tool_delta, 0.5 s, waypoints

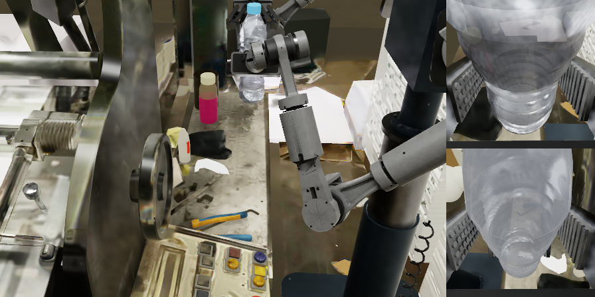R 71 369 1018, -1 59 -81, -100 1 2, 56. L 72 440 1017, 3 47 88, 100 0 -4, 55. Camera 699, 0 55 84, 100 0 0

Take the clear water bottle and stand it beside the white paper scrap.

R500500497500501500525 L500500500500500500489
